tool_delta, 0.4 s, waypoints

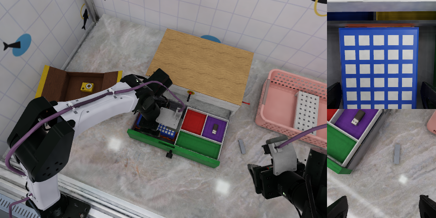R 262 573 75, -12 85 51, 98 0 22, 66. L -10 710 235, 31 94 -12, -35 0 -94, 76. Camera 753, 0 92 38, 100 0 0

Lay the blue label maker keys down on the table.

R500500500500500500499 L499498500500500500498
